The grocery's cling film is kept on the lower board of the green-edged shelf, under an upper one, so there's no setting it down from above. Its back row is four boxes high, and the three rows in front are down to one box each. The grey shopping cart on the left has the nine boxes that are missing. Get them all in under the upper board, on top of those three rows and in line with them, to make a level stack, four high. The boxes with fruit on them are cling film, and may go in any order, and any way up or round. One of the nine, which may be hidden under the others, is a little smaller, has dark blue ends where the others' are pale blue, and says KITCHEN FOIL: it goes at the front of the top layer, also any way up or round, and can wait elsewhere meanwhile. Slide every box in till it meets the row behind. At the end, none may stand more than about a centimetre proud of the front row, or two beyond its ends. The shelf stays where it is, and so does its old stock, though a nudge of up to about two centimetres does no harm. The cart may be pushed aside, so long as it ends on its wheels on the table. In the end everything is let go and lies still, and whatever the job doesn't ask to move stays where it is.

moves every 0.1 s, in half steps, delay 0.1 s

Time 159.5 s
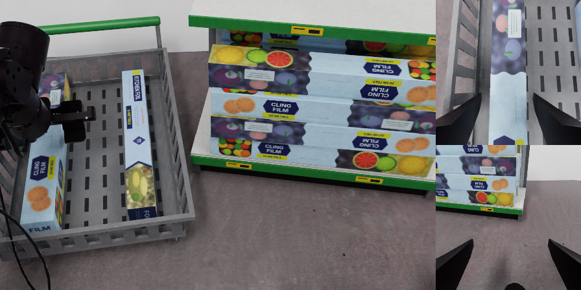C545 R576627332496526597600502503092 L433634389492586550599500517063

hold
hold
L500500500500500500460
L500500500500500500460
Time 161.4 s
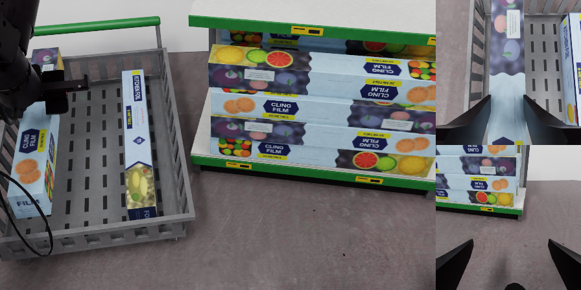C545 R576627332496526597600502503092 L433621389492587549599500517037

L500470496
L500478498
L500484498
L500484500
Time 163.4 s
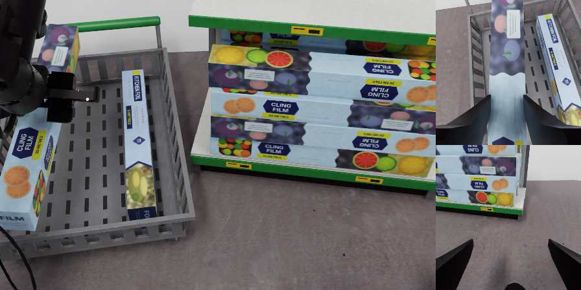C545 R576627332496526597600502503092 L442607376491576564599514498037

L543470457524530526490
L543474457524530526490
L545476457524530524490
L545476461524528524490
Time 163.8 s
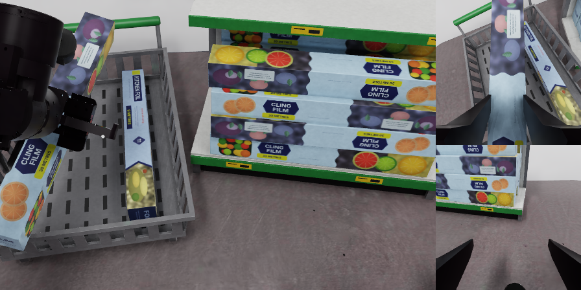C545 R576627332496526597600502503092 L450603368494566575595528484037

L547478466526528524490
L550482470526528524490
L554482472524530524490
L558484476524530524490
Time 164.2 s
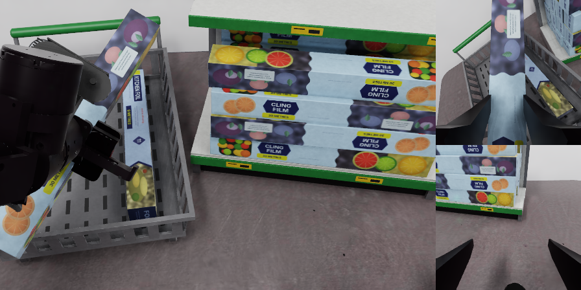C545 R576627332496526597600502503092 L459599360500554584585544472037

L560484479526530524490
L564486483526528524490
L569486487524528524490
L573488494524530524490
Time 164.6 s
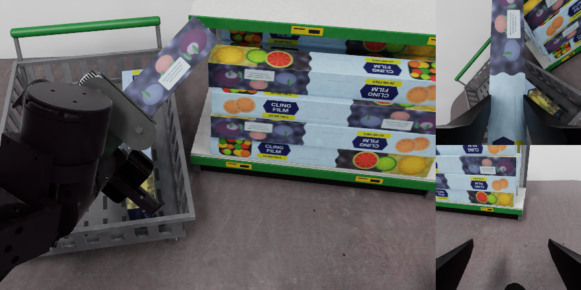C545 R576627332496526597600502503092 L471597356510542590571561464037

L576492498524530524490
L580498500524530524490
L582496500524530524490
L552496502515520515490
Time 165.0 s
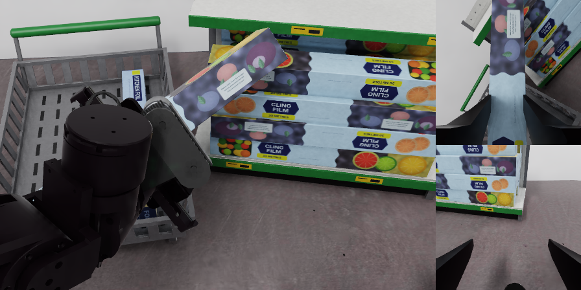C545 R576627332496526597600502503092 L485596355521531593554575463037

L554498502515522515490
L568498505517526517490
L556496502515520513490
L562492503517522511490
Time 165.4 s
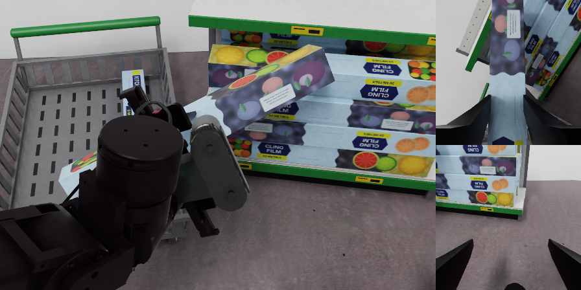C545 R576627332496526597600502503092 L495596356530526592540584463037

L569492509519524516490
L558496508515520513490
L564498505515524513490
L571496512519526516490
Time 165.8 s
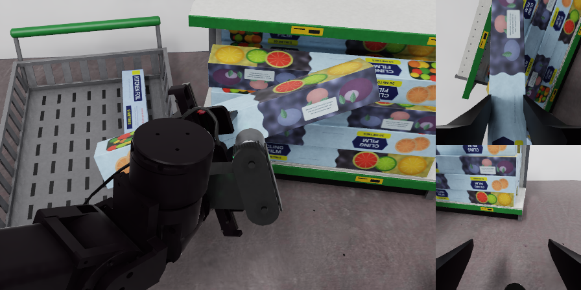C545 R576627332496526597600502503092 L507596358540521589526591467037

L560498509517522513490
L564500507517522513490
L571498514521524516490
L561498511517522513490
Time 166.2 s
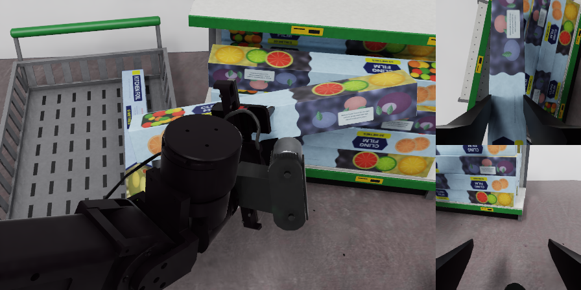C545 R576627332496526597600502503092 L518597361549516585513596474037

L561502515517522513490
L566502525521522514490
L558506523517520511490
L545510536517516509490
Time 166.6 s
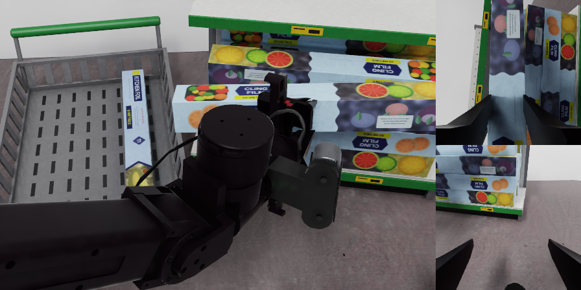C545 R576627332496526597600502503092 L528597363558513581503598482037

L538508555522512506490
L529510560522510504490
L521510564514506503490
L519502564510506499490
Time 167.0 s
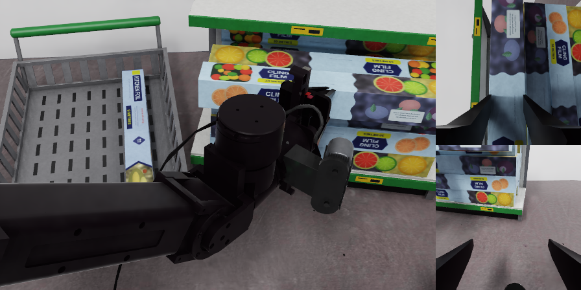C545 R576627332496526597600502503092 L534600374561508578498600492037

L512500547506504498490
L509508543500502500490
L509508541496502502490
L509510539494504502490
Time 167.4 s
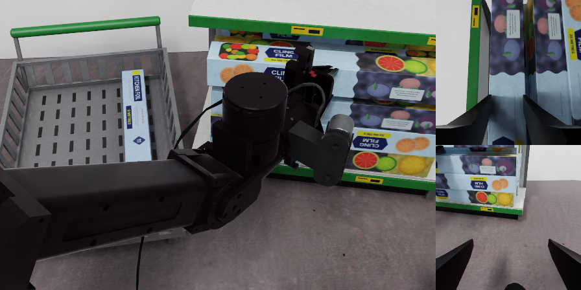C545 R576627332496526597600502503092 L537598384562505578499600495037

L506512533494504502490
L506514523494502502490
L505512518480502502490
L505510518463502505490
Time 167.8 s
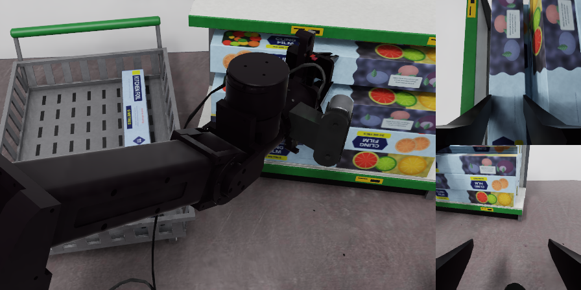C545 R576627332496526597600502503092 L538598389563508577498600492037

L501518508459502507490
L498532496461502505490
L501538492474502504490
L500532494478500504490
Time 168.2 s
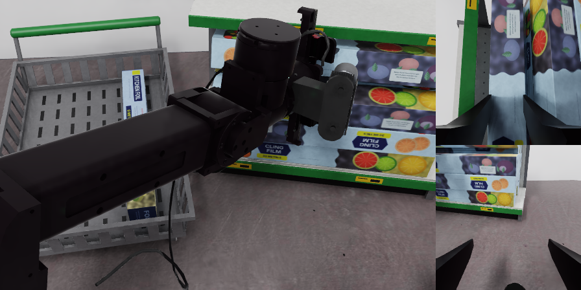C545 R576627332496526597600502503092 L538599390562526574495595471037

L500522494478500502490
L502520496484500501490
L502520498492502501490
L504518500
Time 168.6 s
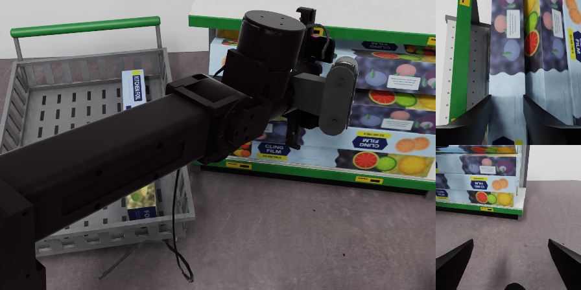C545 R576627332496526597600502503092 L537600389561532572494593463037

L504514500
L504514500
L504514500
L504512500
L502510500
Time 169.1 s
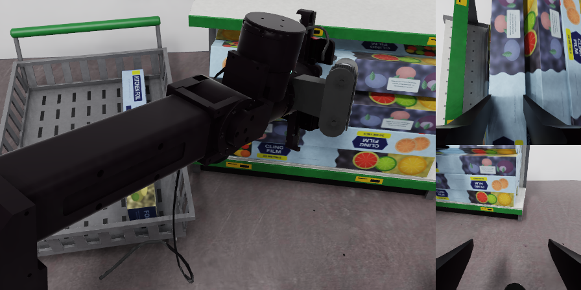C545 R576627332496526597600502503092 L537601389562533572494593463037

L502508500
L502508500
L500506498
L500506498
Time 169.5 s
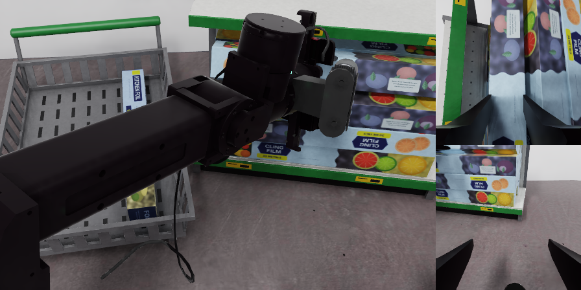C545 R576627332496526597600502503092 L538601389562533571494593463037

L500504498
L500504498
L500504498
L500504498
L500504500
hold
L500502500498500500514
L500500500498500500514
L500498498498500500512
L498492500
L498490496
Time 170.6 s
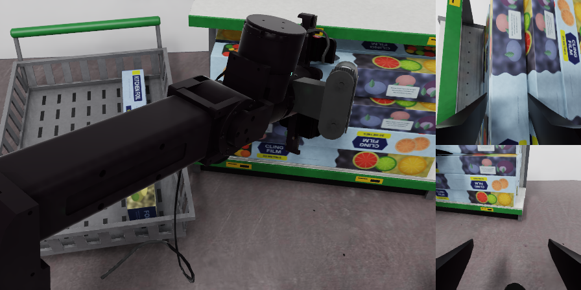C545 R576627332496526597600502503092 L538602389562535570492592461049

L497490490
L493488483
L494488479
L491486467
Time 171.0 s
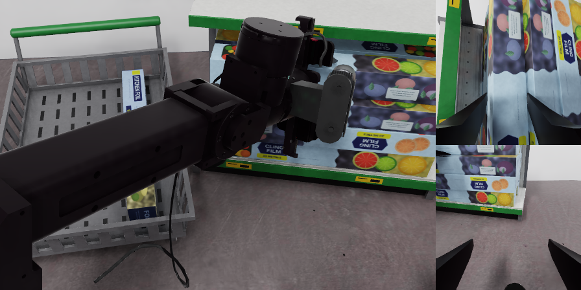C545 R576627332496526597600502503092 L537602387562535570492592461049

L485484457
L463488457497486490500
L443490465491476483500
L431492483488466477500
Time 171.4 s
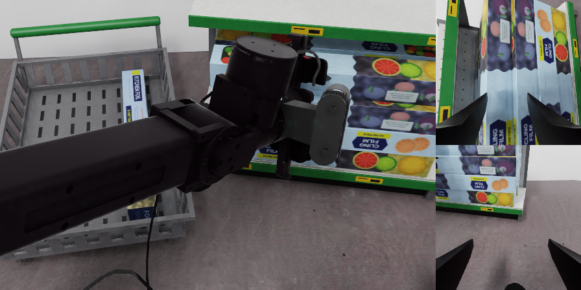C545 R576627332496526597600502503092 L532604378560537571494591458049

L432494493486464475500
L434498501486464473500
L433500505484462473500
L433500511484462473500
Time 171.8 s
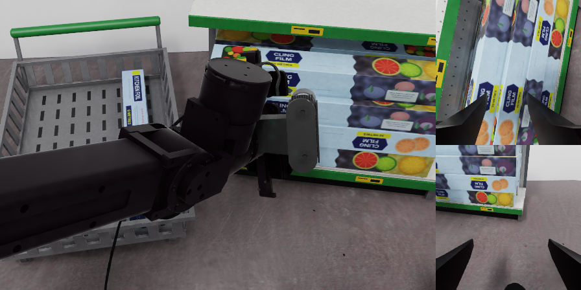C545 R576627332496526597600502503092 L521606375550538578514585449049

L433502511484462475500
L435504511484462475500
L435506511484462475500
L437506511484464475500
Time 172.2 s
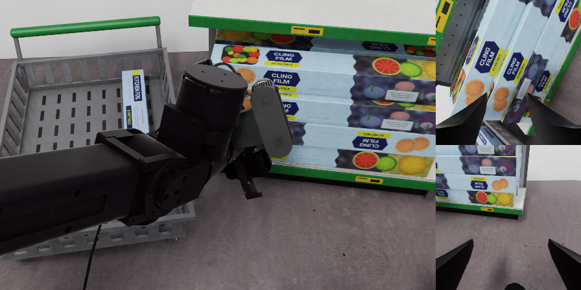C545 R576627332496526597600502503092 L509610377537542583536576445049

L437508513484464475500
L439508511484462475500
L439508511482462477500
L441508509482462477500
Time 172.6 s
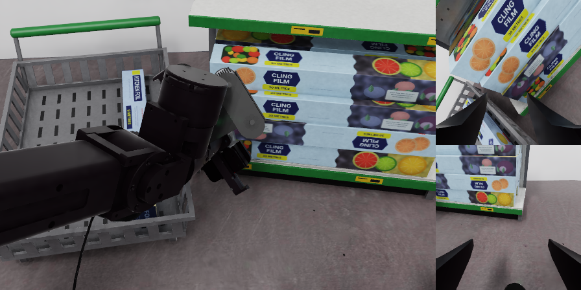C545 R576627332496526597600502503092 L497614379523550584559561447049

L443504512484462477500
L445500512486462475500
L447502514486462475500
L449504512484462477500
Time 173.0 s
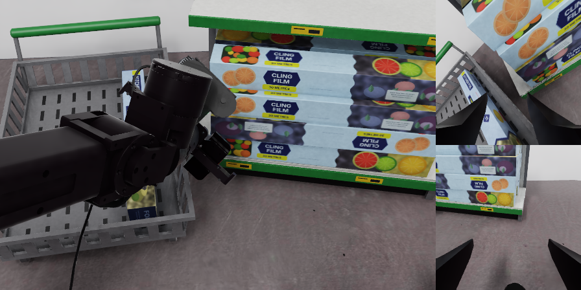C545 R576627332496526597600502503092 L487617380512558581577546456049

L451506512484462477500
L455508511484464479500
L455508511484462479500
L459508509484462479500
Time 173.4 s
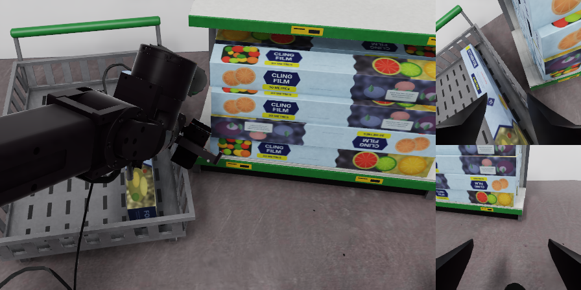C545 R576627332496526597600502503092 L479620382503566575590530469049

L459508507484462479500
L474502504491476487500
L478502504489476485500
L479500506489474483500
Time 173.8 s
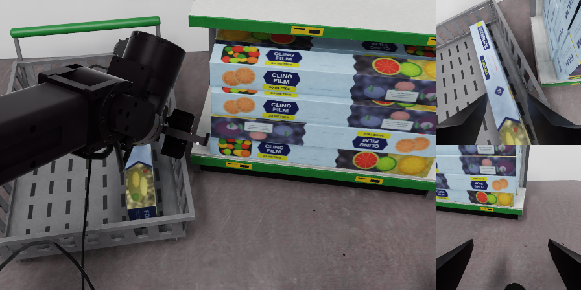C545 R576627332496526597600502503092 L474622383497573568597519483049

L486500505491478487500
L482500503491478489500
L484498505491476487500
L482498505491476487500
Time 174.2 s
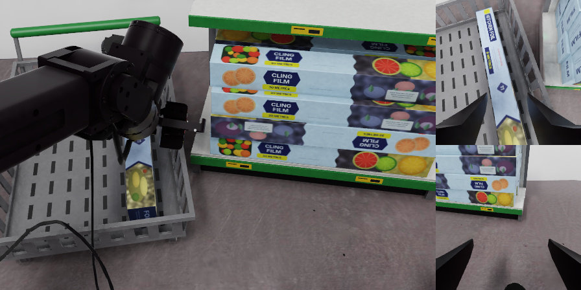C545 R576627332496526597600502503092 L472623383495578562599511494049

L480500504489474485500
L482502503487472485500
L486500501489476487500
L490500499494486494500
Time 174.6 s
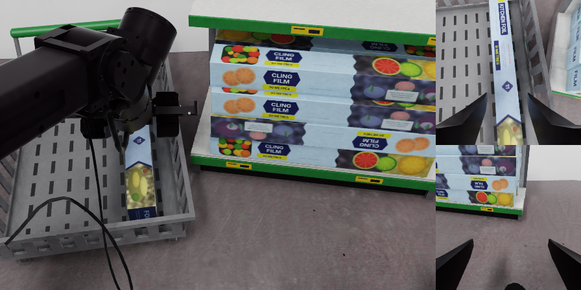C545 R576627332496526597600502503092 L469624384494584555600502508049

L494496502500492498500
L496494504
L496492504
L496492504
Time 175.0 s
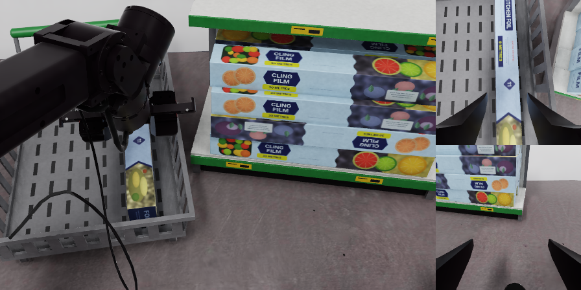C545 R576627332496526597600502503092 L469624383494585552599500512049

L496492504
L496494504
L498494504
L498494504
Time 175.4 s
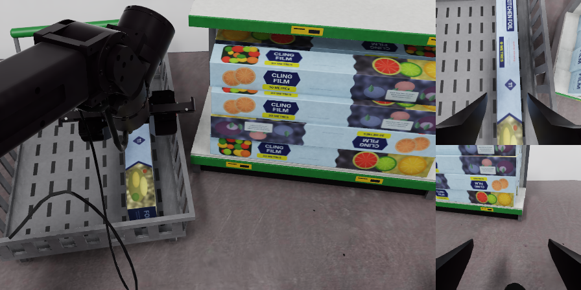C545 R576627332496526597600502503092 L468624383493585553599500513049

L500496502
hold
hold
L496518520500500500515
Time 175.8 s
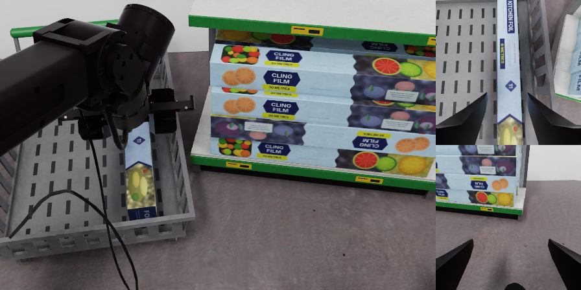C545 R576627332496526597600502503092 L468624384493584553599500513049

L495532534500500500515
L495540538500498500509
L498528522
L503518518
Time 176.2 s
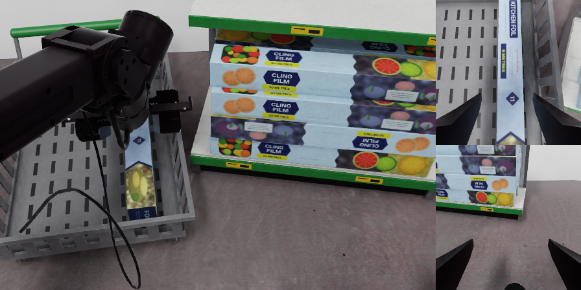C545 R576627332496526597600502503092 L467629389491584553599500516064

L502518520
L502522520
L499522516
L501516514
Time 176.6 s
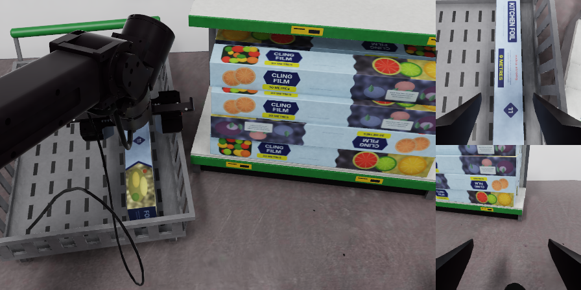C545 R576627332496526597600502503092 L467632392491584554599500516064

L503514512
L503516510
L501518510
L501514510
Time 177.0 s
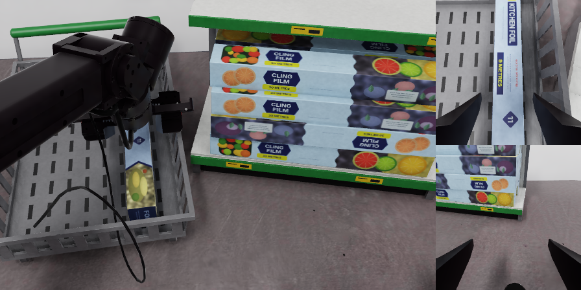C545 R576627332496526597600502503092 L467634394491584554599500516064

L502510506
L504506502
L504506500
L504506500
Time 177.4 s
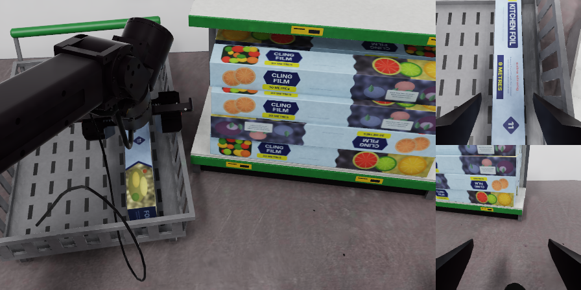C545 R576627332496526597600502503092 L467634395491584554599500516064

L504508498
L502506498
L502506498
L502506500
L500504500
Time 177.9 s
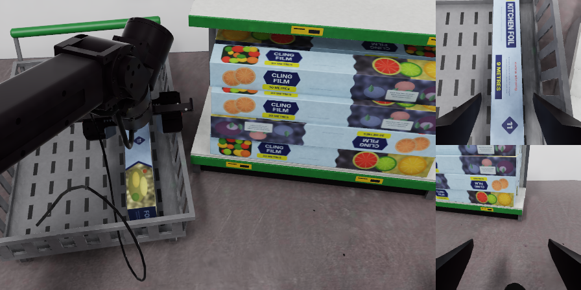C545 R576627332496526597600502503092 L467635395492584554599500515064

hold
hold
hold
L500498500500498500460
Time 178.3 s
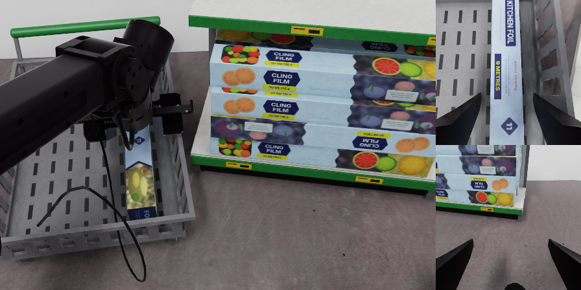C545 R576627332496526597600502503092 L467635395492584553599500514064

L498498500500498500460
L500498500500498500460
L500500500500498500465
L500500500500500500468
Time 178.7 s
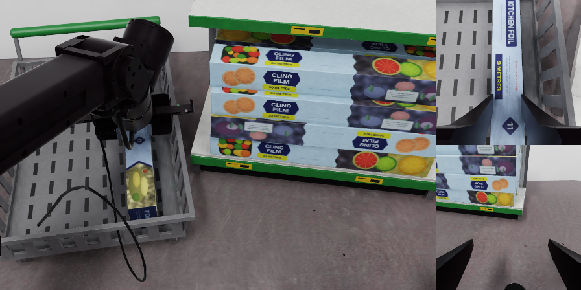C545 R576627332496526597600502503092 L467635395492584553599500515032

L500500500500500500468
L500500500500500500468
L500498500
L500496500
L500482500
L500472500
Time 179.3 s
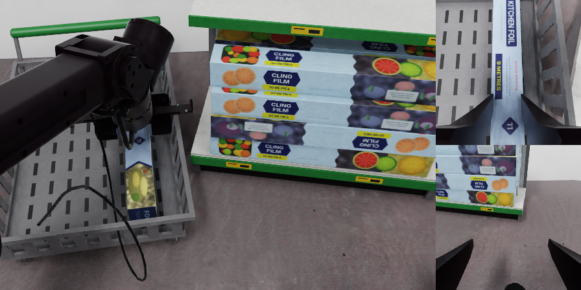C545 R576627332496526597600502503092 L467635395492585553599500515032

L500444502
L502424502
L502426496
L501442488
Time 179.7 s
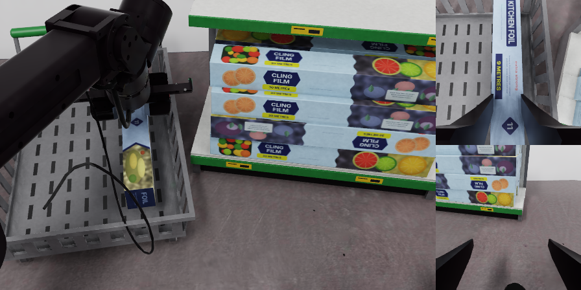C545 R576627332496526597600502503092 L467624396492584554599500515032

L499464488
L501474492
L500484496
L500492498
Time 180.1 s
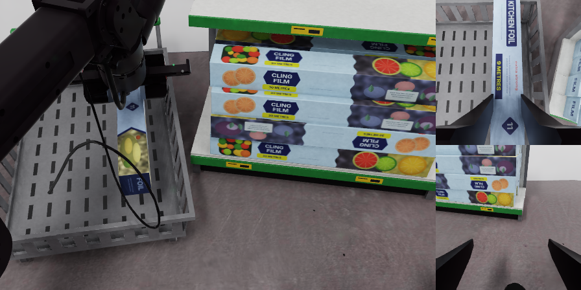C545 R576627332496526597600502503092 L467617394492585553599500515032

L502496502
L502494502
L502494502
L502494502
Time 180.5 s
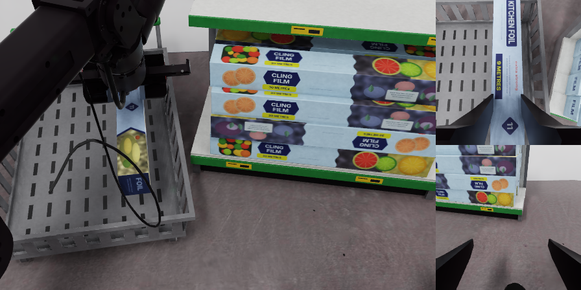C545 R576627332496526597600502503092 L467617394492585552599500515032

L502494502
L500496502
L500496504
L500496502
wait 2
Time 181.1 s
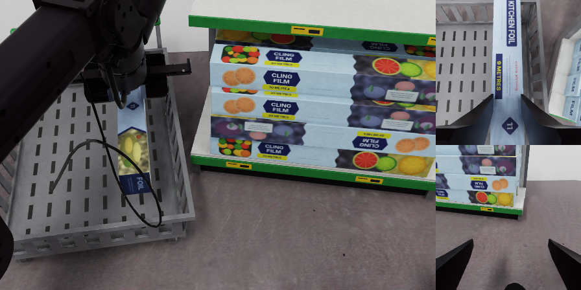C545 R576627332496526597600502503092 L467617394492584553599500515032

hold
L498488480506506506490
L495476458513512513490
L498462450519518516490
L500456454521520516490
L498464448523522520490
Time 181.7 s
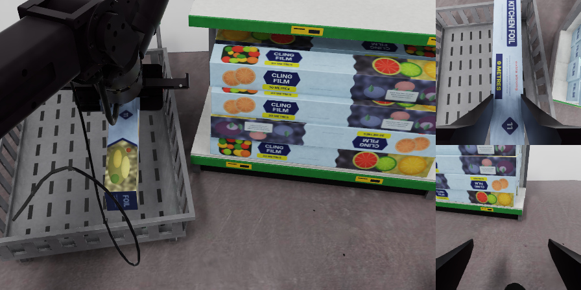C545 R576627332496526597600502503092 L466613386490580559599507508032

L497468440522524524490
L499474462517518517490
L501472464521518518490
L500476450522522522490
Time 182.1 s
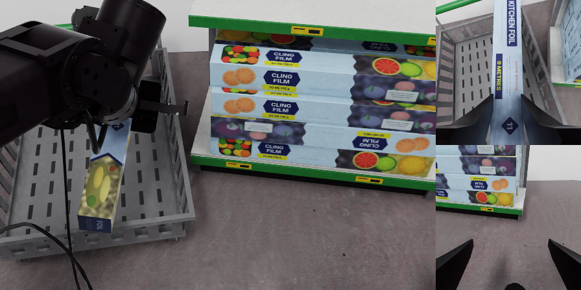C545 R576627332496526597600502503092 L466608375489570570598519496032

L503472438526526526490
L510466443528528524490
L512472451528528524490
L516476455528528524490
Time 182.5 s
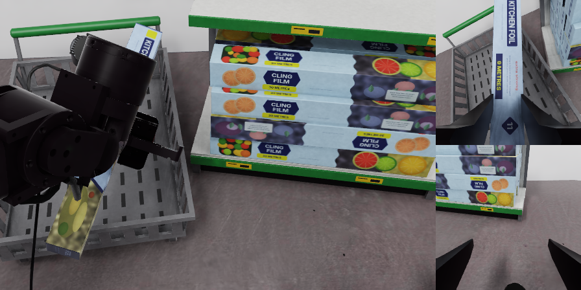C545 R576627332496526597600502503092 L466604364492559580593534485032

L525478464528528524490
L531478468528528524490
L538480475528528524490
L542480477528528524490
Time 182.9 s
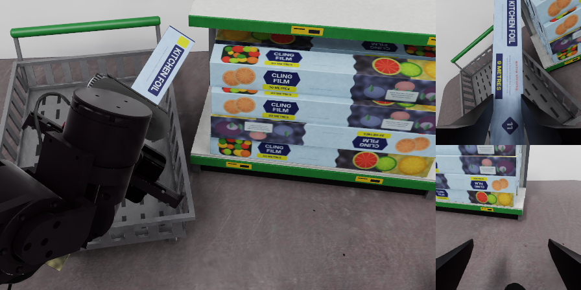C545 R576627332496526597600502503092 L472601356500543590581553475032

L549482484528530524490
L553482488526530524490
L561484495526530524490
L566488499526530524490
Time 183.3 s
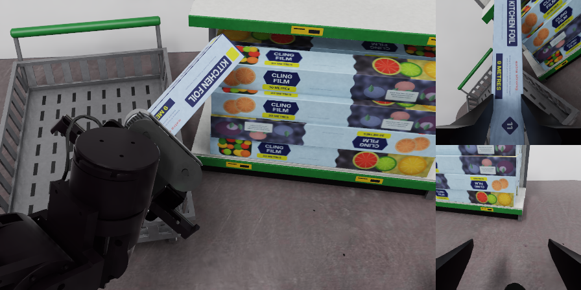C545 R576627332496526597600502503092 L480599353510531595568567471032

L570494501524532526490
L572492502524532524490
L576490504526534524490
L578492506526534524490
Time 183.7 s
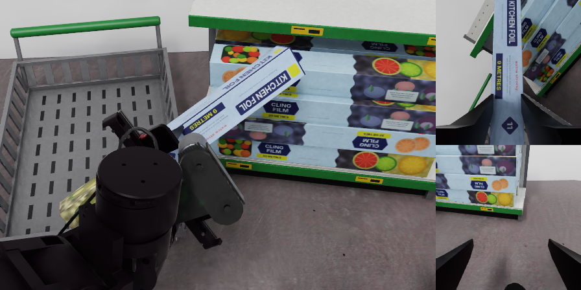C545 R576627332496526597600502503092 L492598354523520595551581471032

L580494508526534524490
L581490510526534524490
L583486512526534524490
L585488513526534524490
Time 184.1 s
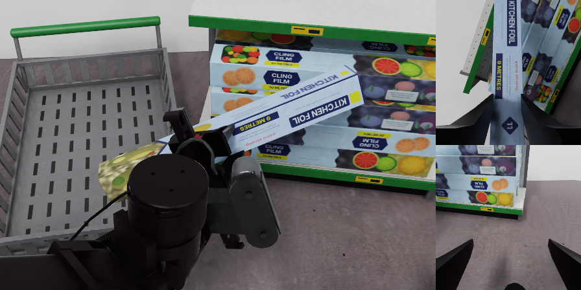C545 R576627332496526597600502503092 L507599356540512591528593476032

L585492517524534524490
L585494519524534522490
L555494510517524513490
L553496516517522513490
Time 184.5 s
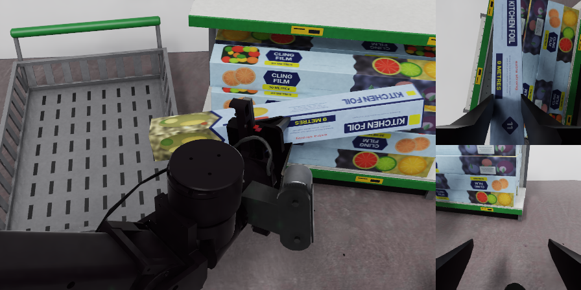C545 R576627332496526597600502503092 L521599359554508584513598483032

L560496529519522516490
L554500524517522515490
L543508535511518513490
L536508551507514509490
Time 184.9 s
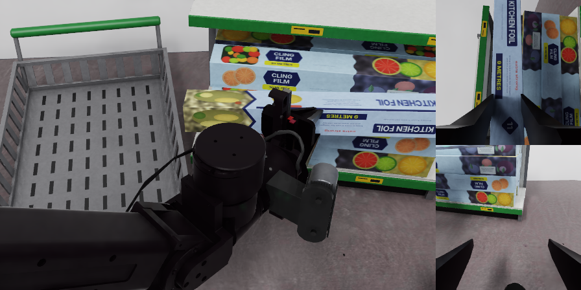C545 R576627332496526597600502503092 L530600364562506578502600491032

L530512556506512506490
L521514538504510506490
L518508529502508502490
L512504529
